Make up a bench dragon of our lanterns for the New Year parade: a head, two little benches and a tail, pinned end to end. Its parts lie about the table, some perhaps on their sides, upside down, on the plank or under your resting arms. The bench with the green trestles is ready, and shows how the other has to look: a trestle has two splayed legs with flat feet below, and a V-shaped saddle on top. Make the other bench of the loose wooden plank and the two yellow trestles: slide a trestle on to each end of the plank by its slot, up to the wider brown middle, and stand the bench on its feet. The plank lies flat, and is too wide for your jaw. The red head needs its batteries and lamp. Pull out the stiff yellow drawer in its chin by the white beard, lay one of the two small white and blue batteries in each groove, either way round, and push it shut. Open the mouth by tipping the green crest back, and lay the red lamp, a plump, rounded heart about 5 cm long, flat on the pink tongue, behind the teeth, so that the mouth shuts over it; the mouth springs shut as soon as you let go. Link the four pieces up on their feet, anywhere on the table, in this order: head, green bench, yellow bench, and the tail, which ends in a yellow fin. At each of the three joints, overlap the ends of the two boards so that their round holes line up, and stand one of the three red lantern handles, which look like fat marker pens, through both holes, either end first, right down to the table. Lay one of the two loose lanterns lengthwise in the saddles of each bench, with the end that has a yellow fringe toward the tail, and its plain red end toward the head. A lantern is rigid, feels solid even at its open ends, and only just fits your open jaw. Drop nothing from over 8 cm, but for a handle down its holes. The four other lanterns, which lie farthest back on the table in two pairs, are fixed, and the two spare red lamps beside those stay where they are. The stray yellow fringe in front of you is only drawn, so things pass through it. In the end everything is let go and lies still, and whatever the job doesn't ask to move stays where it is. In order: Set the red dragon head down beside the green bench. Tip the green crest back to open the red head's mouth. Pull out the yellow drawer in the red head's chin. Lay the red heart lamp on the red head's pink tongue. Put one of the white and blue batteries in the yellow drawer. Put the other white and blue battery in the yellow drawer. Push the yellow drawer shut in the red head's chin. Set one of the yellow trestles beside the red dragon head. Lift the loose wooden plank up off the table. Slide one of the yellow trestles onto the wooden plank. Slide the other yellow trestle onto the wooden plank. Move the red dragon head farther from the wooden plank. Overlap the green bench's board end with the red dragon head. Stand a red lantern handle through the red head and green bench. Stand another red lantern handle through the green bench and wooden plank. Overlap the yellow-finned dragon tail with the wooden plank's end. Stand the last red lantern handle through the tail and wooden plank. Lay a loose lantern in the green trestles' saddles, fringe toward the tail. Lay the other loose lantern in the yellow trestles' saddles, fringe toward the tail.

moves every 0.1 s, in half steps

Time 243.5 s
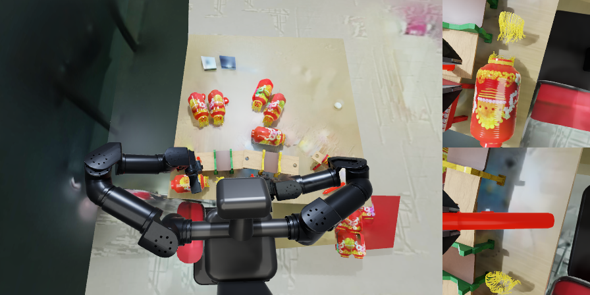C571 R542778302485591539403493479019e632703286 L467774309500600500402500478024e398673285

R493462548525498504490
R494484535517498503490
R495492533514498502490
R497494531511500502490
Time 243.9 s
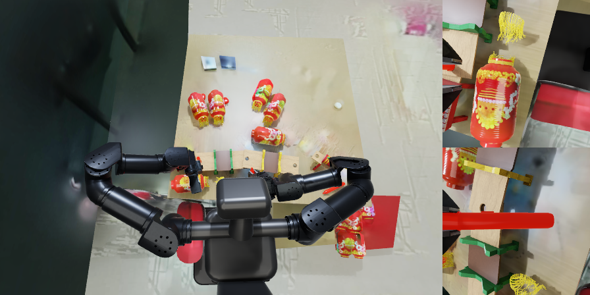C571 R541775310483585549403494477019e633703285 L467774309500600500402500478024e398673285

R495494531511500502490
R495492533512498502490
R495494529511498502490
R497496529511500502490
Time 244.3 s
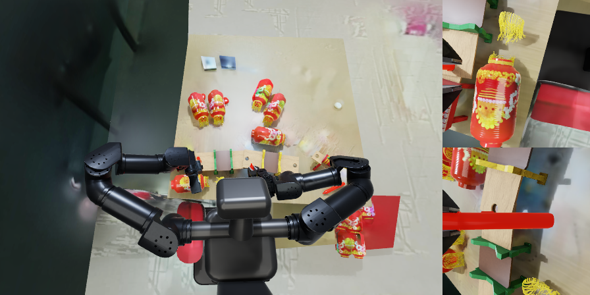C571 R541774316481581555403494476019e633703286 L467774309500600500402500478024e398673285

R495498531512498502490
R495500531512498502490
R495502529511500502490
R495502529511500502490
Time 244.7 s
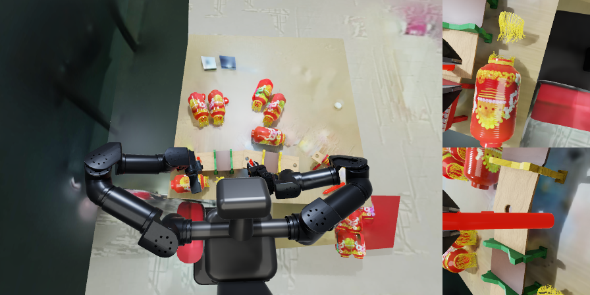C571 R540774322480576562403495475019e632703286 L467774309500600500402500478024e398673285

R495502529511498502490
R496500527511498502490
R496502527511498502490
R497504529511500502490
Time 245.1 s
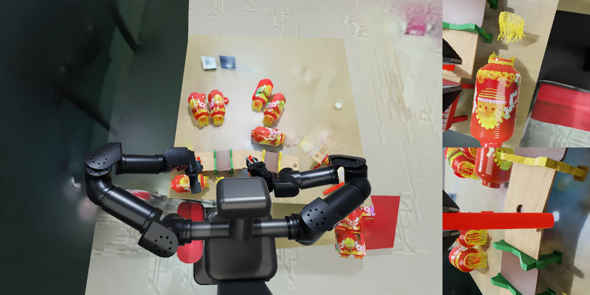C571 R540775328478570568404496473019e631704287 L467774309500600500402500478024e398673285

R497504529510500500490
R496504527510498500490
R497504529511498502490
R496504527511500502490
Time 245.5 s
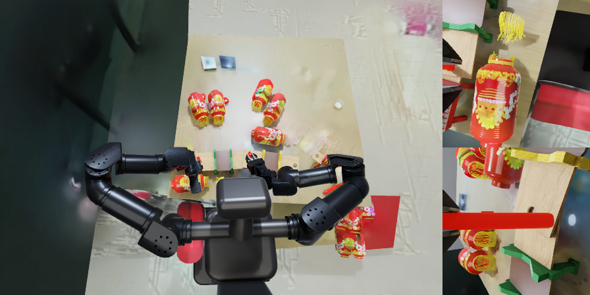C571 R539775334477564573404497473019e630706288 L467774309500600500402500478024e398673285

R496504525510500500490
R496504515
R498502514504498501490
R497502517507498503490
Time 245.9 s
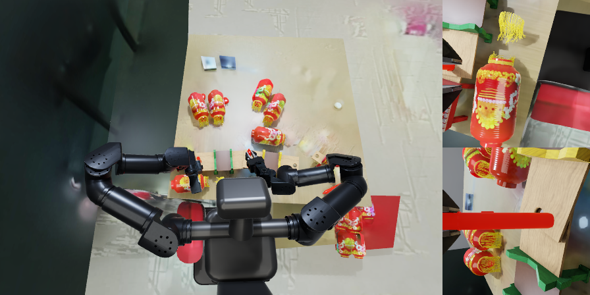C571 R539776338476561576404498472019e629707289 L467774309500600500402500478024e398673285

R499502518508500501490
R498504514506500501490
R498502514504500501490
R498502512504500501490
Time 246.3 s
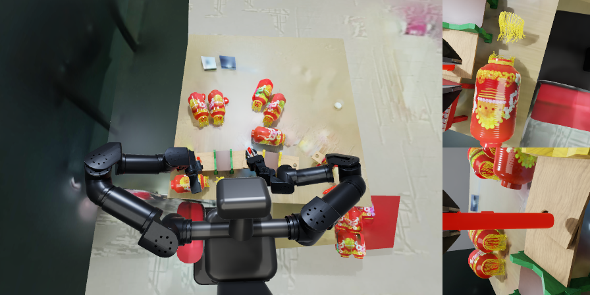C571 R539777341476557578404499472019e628708289 L467774309500600500402500478024e398673285

R496500513506500501490
R496502511
R498502511504498501490
R498498511
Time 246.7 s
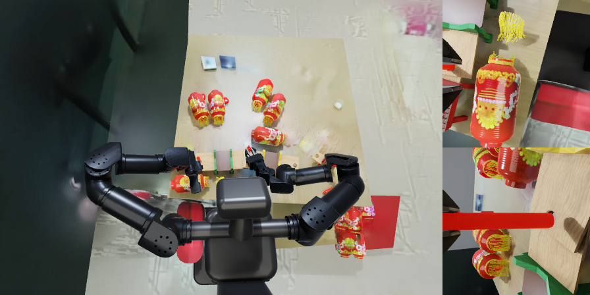C571 R539777343476555580404499471019e628709289 L467774309500600500402500478024e398673285

R499500508
R497500507502500502490
R497498509
R497500507504500501490
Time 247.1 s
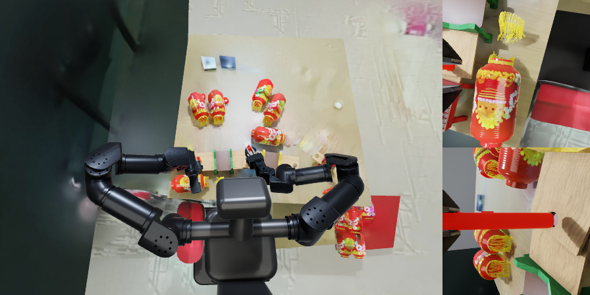C571 R539778344475553581404499471019e627709289 L467774309500600500402500478024e398673285

R497498507
R497500505
R499500506
R499500508502500500490
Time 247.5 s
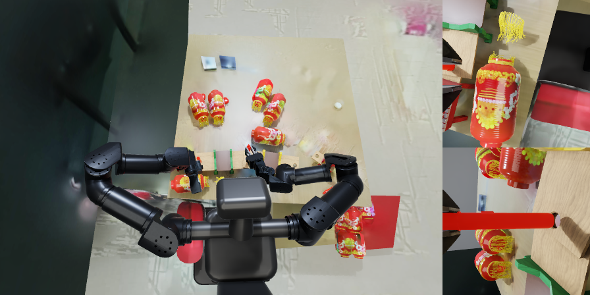C571 R539778345476553581404500472019e627709290 L467774309500600500402500478024e398673285

R497498509504500501490
R497498507
R497500507
R497498507502498500490
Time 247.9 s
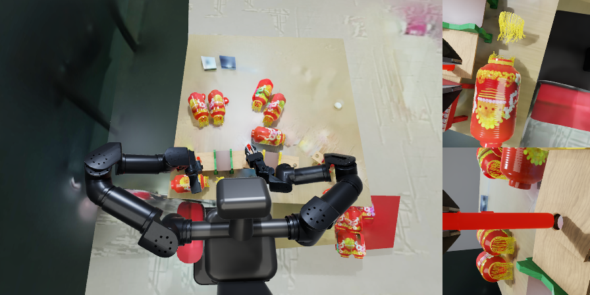C571 R539778346476551582404500472019e626710290 L467774309500600500402500478024e398673285

R497498505
R498498502
R496498503
R496498503
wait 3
R498504500
R500510500
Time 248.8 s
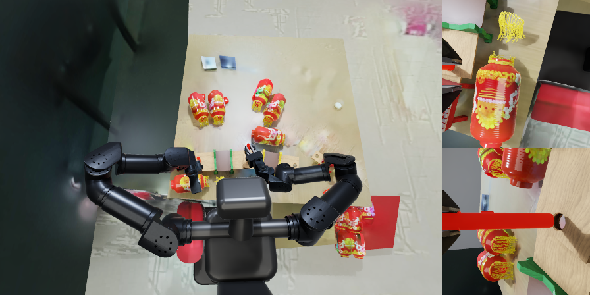C571 R538779347475551583404500471019e626710290 L467774309500600500402500478024e398673285

R500514498
R499518496
R497516496
R497512496
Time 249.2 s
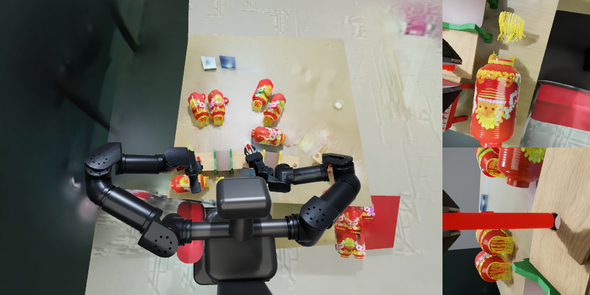C571 R538781347475550583404500471019e625711290 L467774309500600500402500478024e398673285

R500508500
R504506501
R502506500502502502490
R497506496
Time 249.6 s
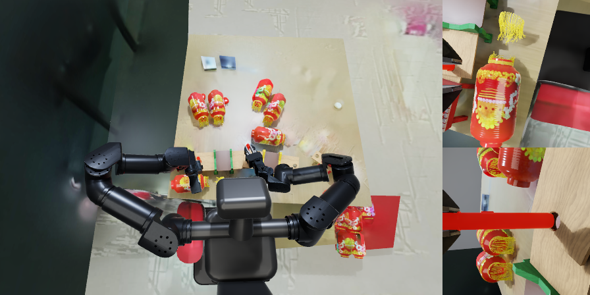C571 R538781348475549583404500471019e625712290 L467774309500600500402500478024e398673285

R501508492502500502490
R507506493504500501490
R504508489
R500508488
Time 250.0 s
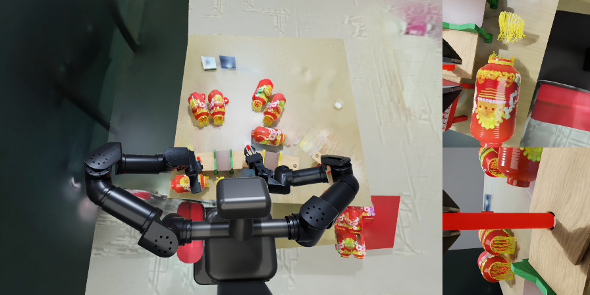C571 R538782347475547584404500471019e624713290 L467774309500600500402500478024e398673285

R496506490
R495506495
R500508498
R504508501
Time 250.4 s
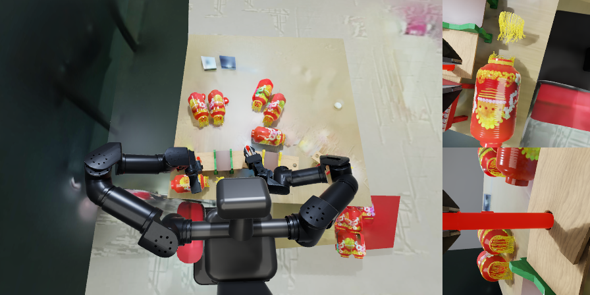C571 R538783346475547584404500471019e624714290 L467774309500600500402500478024e398673285

R502506498500500502490
R497506494502500502490
R501508492507500503490
R506508489507500503490
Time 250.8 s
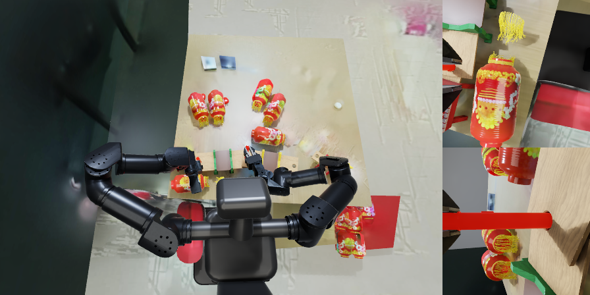C571 R538783346473543586404500471019e624716289 L467774309500600500402500478024e398673285

R508510489
R506508489502502502490
R505504491506502501490
R504508487504500501490
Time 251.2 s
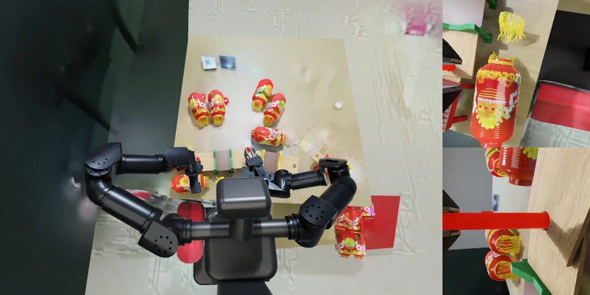C571 R538784345473540588404500471019e624717288 L467774309500600500402500478024e398673285

R502506489
R502506489502500502490
R501504492504500501490
R502506489504502501490
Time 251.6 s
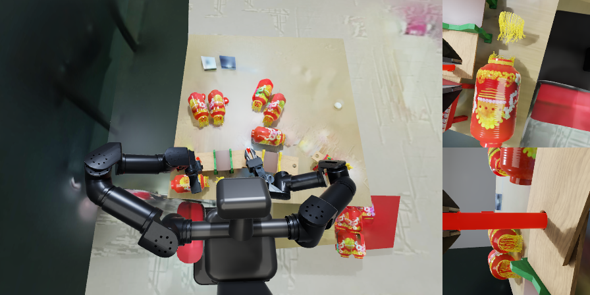C571 R538784344473537589404500471019e624718287 L467774309500600500402500478024e398673285

R501504492
R503506491
R503504493502500502490
R503504491504500501490
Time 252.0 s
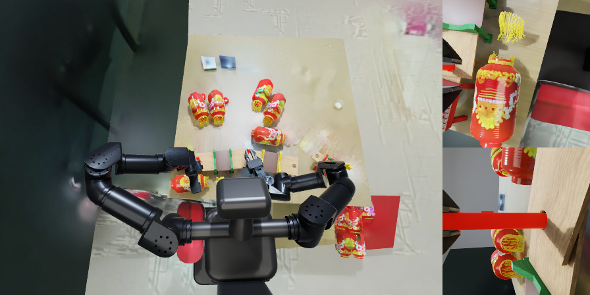C571 R539784343473534590404500471019e623719287 L467774309500600500402500478024e398673285

R505508491
R503506491502500502490
R503504491504500501490
R503506491
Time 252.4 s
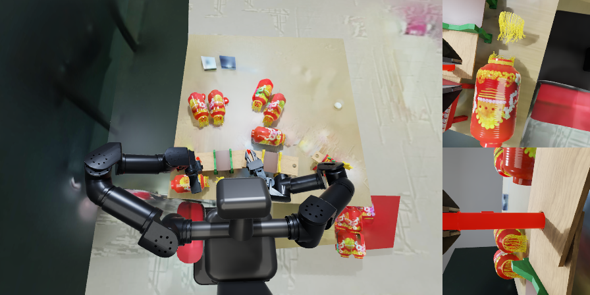C571 R539784342472532591404500471019e623721286 L467774309500600500402500478024e398673285

R503506493
R501504496
R501504496
R502504498
R502502498
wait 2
R503512491507502503490
R504520487511502504490
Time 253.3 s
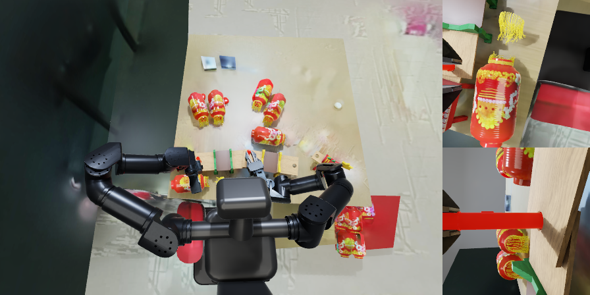C571 R540786341472528592404500471019e622722285 L467774309500600500402500478024e398673285

R502522488
R501520496
R500524500
R498528500
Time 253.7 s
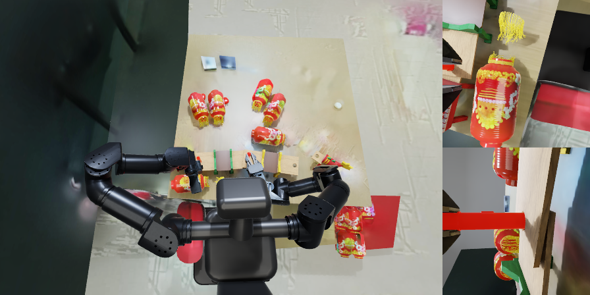C571 R540790339473527592404500472019e620726284 L467774309500600500402500478024e398673285

R498518500
R498518502
R498524502
R498528500
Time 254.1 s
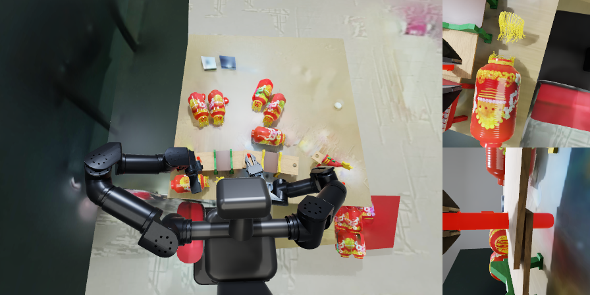C571 R540796339473527592404500472019e618729284 L467774309500600500402500478024e398673285

R498518500
R496506503502498500516
R496498503502498500516
R498498502500500502513
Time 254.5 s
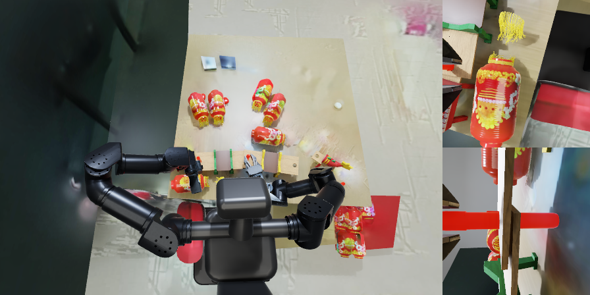C571 R540797339472527592404500471032e617730283 L467774309500600500402500478024e398673285

R498498502
R498498502
R499498504
hold
R505496491
R507492479
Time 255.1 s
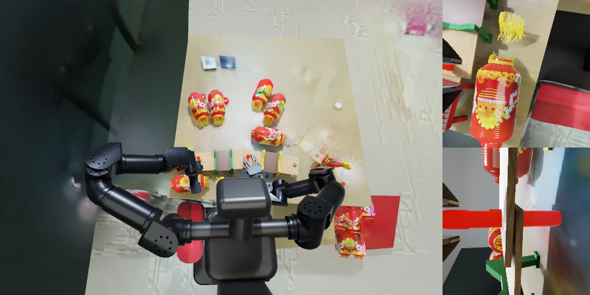C571 R540796338472526592404499471033e617730283 L467774309500600500402500478024e398673285

R510492472
R510496472
R510494474
R510492474
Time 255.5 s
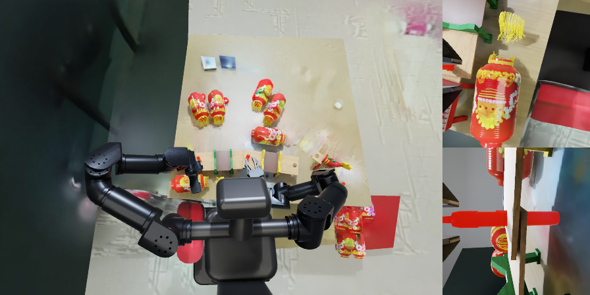C571 R541794334472526592404499471033e619729281 L467774309500600500402500478024e398673285

R508492476
R509492478
R509492480
R506496487
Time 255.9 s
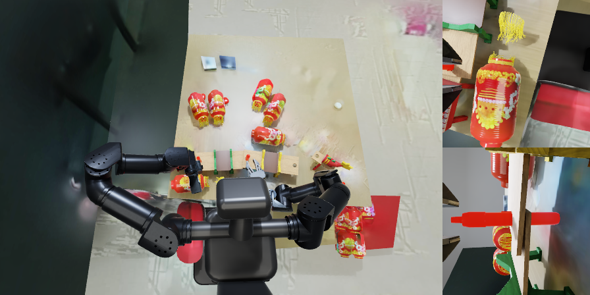C571 R542792330472526592404499471033e621728280 L467774309500600500402500478024e398673285

R503466493
R503434495
R504448501
R503482504
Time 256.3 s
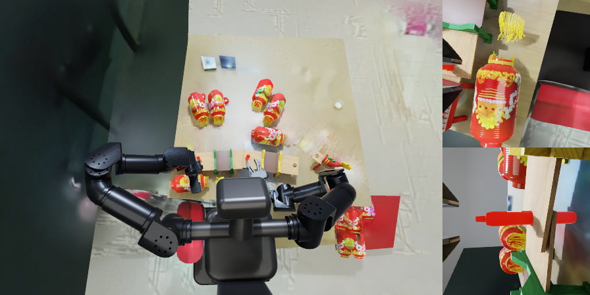C571 R543784329472527592404499471033e625723280 L467774309500600500402500478024e398673285

R502500502
hold
hold
R502490500502500498517
R502480500500500498517
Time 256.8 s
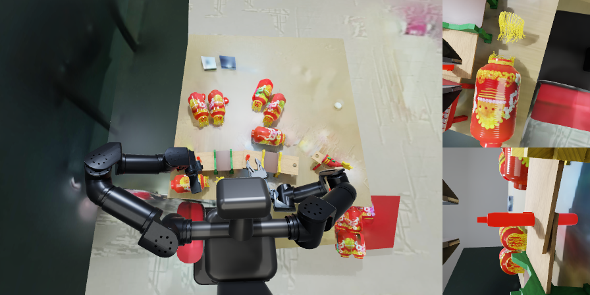C571 R543784329472526592404500471039e626723280 L467774309500600500402500478024e398673285

R500474502500500500528
R500472502500500500520
R502474502500500500529
R502474502500500500520
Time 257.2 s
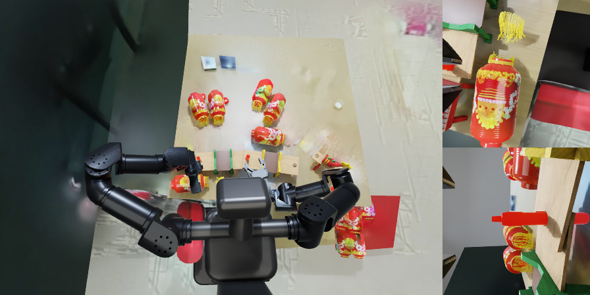C571 R543778329472527592404500471077e628719280 L467774309500600500402500478024e398673285

R502486502500500500512
R502494502
hold
hold
R505500505500504502500e498502500
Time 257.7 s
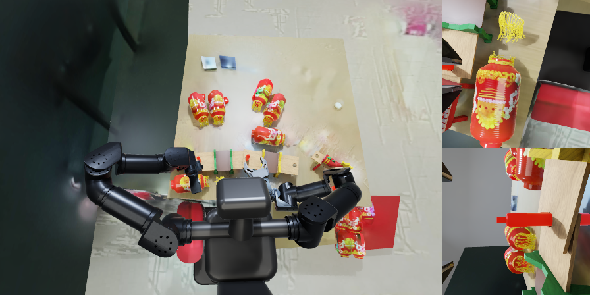C571 R543777329472526592404500471084e629718280 L467774309500600500402500478024e398673285

R513500520499512504500e498504498
R529500540495520509500e497508496
R544500558494530513500e499510492
R564502573493540517500e498512490
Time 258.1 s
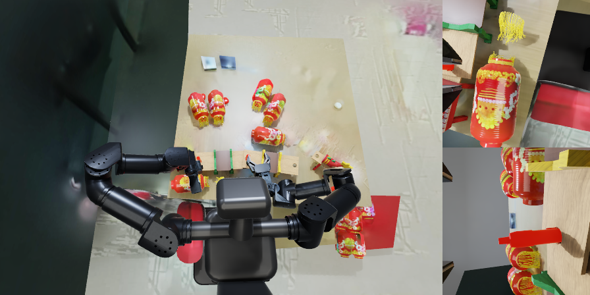C571 R550777339487529595401491489084e628720279 L467774309500600500402500478024e398673285

R584502582491550522500e498514488
R604502583490558526500e498514486
R624504579491566530500e497516484
R643508570491572532500e499516482
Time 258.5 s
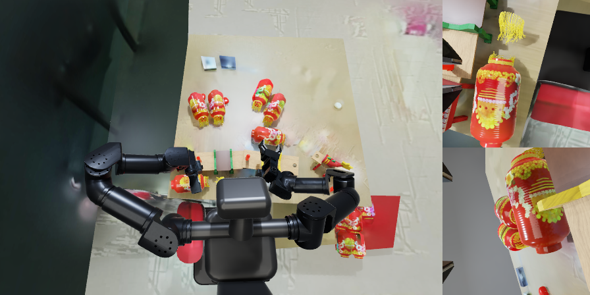C571 R574778356522537590410473534084e628722277 L467774309500600500402500478024e398673285

R658514554491576534500e499514482
R669518532492578536500e501512480
R674522509492582536500e502512477
R674526484492584538500e504512475
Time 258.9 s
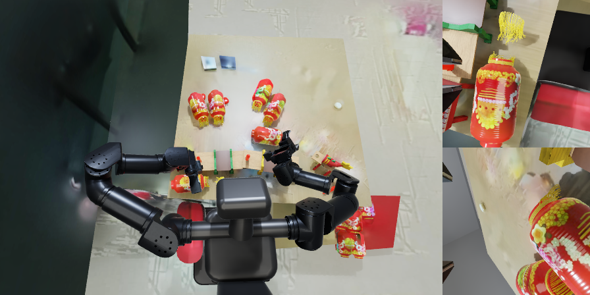C571 R608782361556554563454458578084e628725273 L467774309500600500402500478024e398673285

R664530464494582537500e504510475
R651532445495580535500e504508477
R633534432495578535500e504506477
R611532424497572533500e505506479
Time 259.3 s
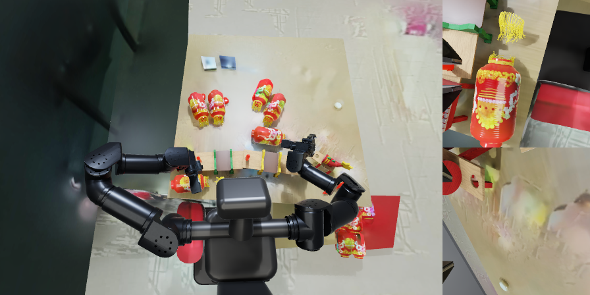C571 R637789349563573524516457589084e629726269 L467774309500600500402500478024e398673285

R589528425498564529500e505504479
R570526430498556525500e505502483
R553520441497546519500e504502485
R535514454498532514500e502502488
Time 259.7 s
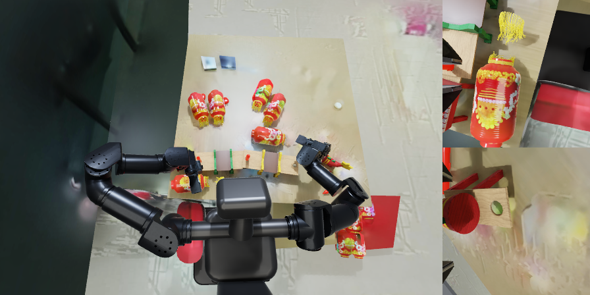C571 R650793338556583502551464578084e630727266 L467774309500600500402500478024e398673285

R518510471499520508500e503502491
R508504487500508502500e501500496
R504502497
hold
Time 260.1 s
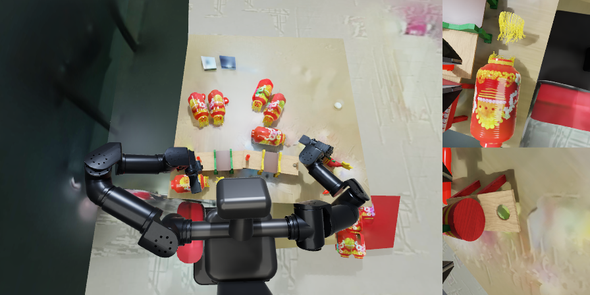C571 R652794334553585498559466573084e630727265 L467774309500600500402500478024e398673285

hold
hold
R506510497
R512520498
R514528496
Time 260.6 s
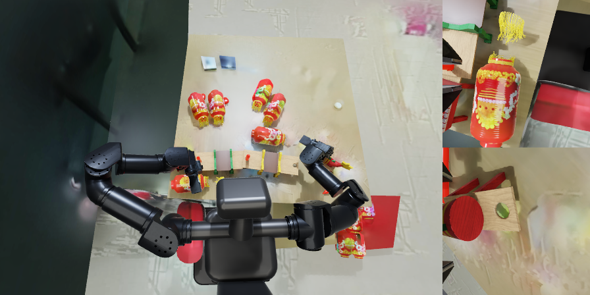C571 R653796334553585498559465573084e630727265 L467774309500600500402500478024e398673285

R514528496
R508518497
R508516497
R512522498e487520492
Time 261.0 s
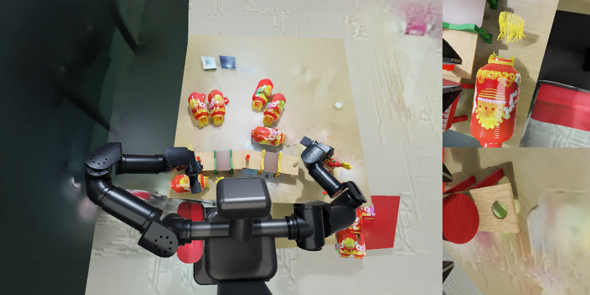C571 R656800334553585498558465573084e628730264 L467774309500600500402500478024e398673285

R514526496e484522490
R507520495
R506514497
R506514499
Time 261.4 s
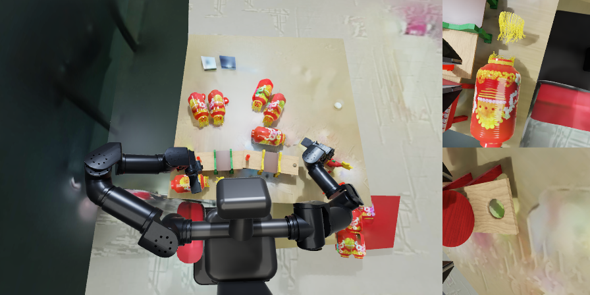C571 R658804334553585498559465573084e626732263 L467774309500600500402500478024e398673285

R504510497
R500504498
R500502500500500500460
R500502500500500500460
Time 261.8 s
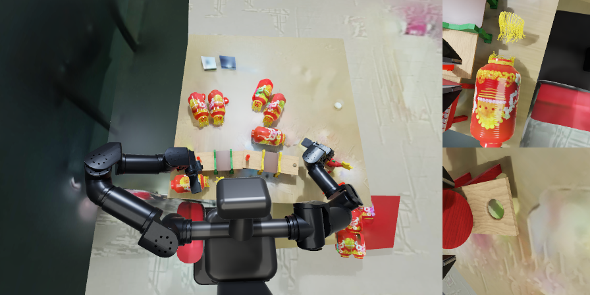C571 R658805334553585498559465573066e626733263 L467774309500600500402500478024e398673285

R500502500500500500460
R498500500500500500460
R498500500500500500460
R500500500500500500460
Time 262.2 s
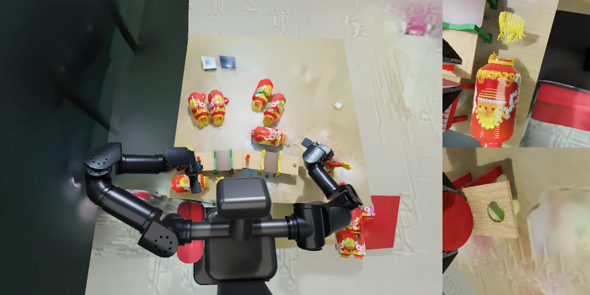C571 R658805334553585498559465573059e626733263 L467774309500600500402500478024e398673285

R500480500
R498460500
R504436501
R507426503
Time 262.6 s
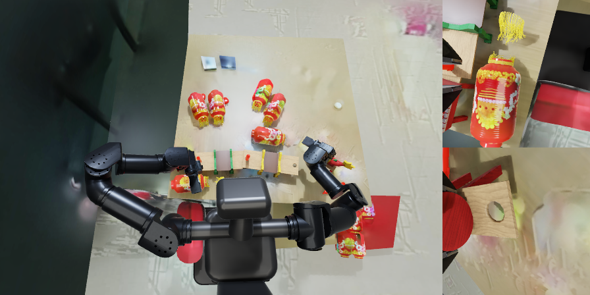C571 R657799333552586497560467573059e629729262 L467774309500600500402500478024e398673285

R507452505
R507480505
R502496502
R502496500
R502496500
R502496502
hold
R494502499500492498490e503498493
